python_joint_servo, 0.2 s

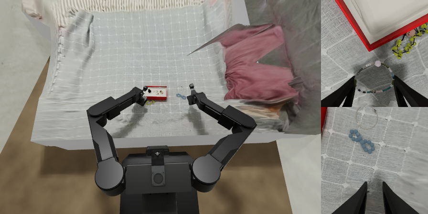R joints -69 48 89 -92 -84 -30 53, 511 -262 101, 33 9 -94, 26 -97 0, 25. L joints 72 -22 -98 67 86 15 -70, 525 121 47, -2 -1 -100, -53 -84 1, 58. Camera -1 0 1235, 38 -3 -93, -4 -100 1
right.servo_j([-1.202, 0.841, 1.561, -1.607, -1.458, -0.521, 0.933])
right.gripper.move(0.025)
left.servo_j([1.257, -0.376, -1.714, 1.168, 1.503, 0.260, -1.218])
left.gripper.move(0.058)

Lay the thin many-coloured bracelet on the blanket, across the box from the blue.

right.gripper.move(0.026)
left.servo_j([1.268, -0.385, -1.710, 1.074, 1.503, 0.191, -1.213])
left.gripper.move(0.053)
